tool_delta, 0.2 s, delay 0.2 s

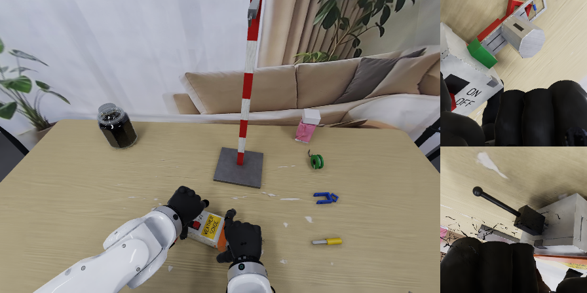R 47 592 192, -29 90 32, -30 23 -93, 92, tips -33 -80 211, -17 -210 208, -4 -128 129, 4 -129 100, 23 -132 101. L -98 579 254, 0 100 1, 32 0 95, 55, tips -23 99 202, -12 185 193, -21 139 96, -6 135 87, 10 128 81. Camera 621, -1 74 68, 100 1 0

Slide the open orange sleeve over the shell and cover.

R492498502501499499451t511490502i511512500 L500499502500500500459t500500500i500500500
